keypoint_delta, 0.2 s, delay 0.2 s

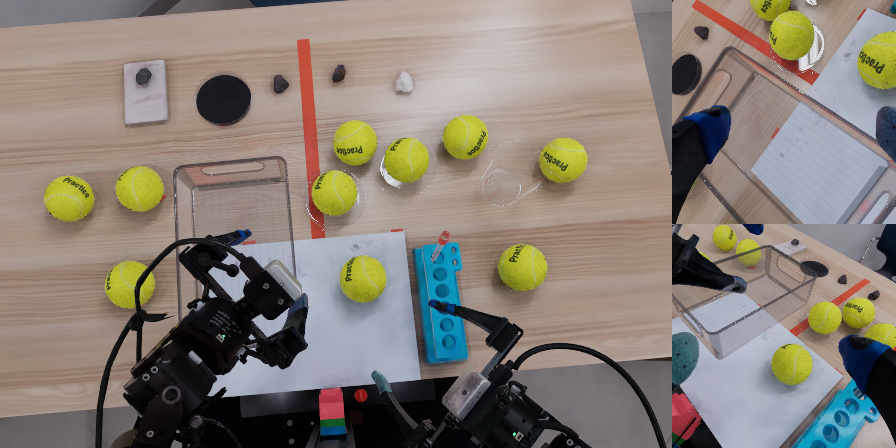R 80 620 12, -72 25 64, 64 -12 76, 92. L -75 654 96, 40 64 65, 64 32 -70, 92. Camera 816, 0 97 22, 100 0 0

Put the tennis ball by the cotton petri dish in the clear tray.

L524511554484524458515527482
